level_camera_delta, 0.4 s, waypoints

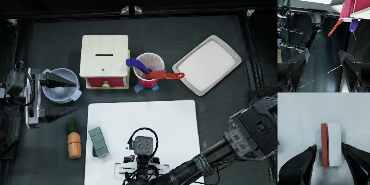R 8 831 102, 3 82 58, 100 0 -5, 40. L -174 651 234, 98 17 10, -12 9 99, 61. Camera 866, 0 94 35, 100 0 0

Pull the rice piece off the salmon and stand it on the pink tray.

R500493500500500499482 L500500500500500500500
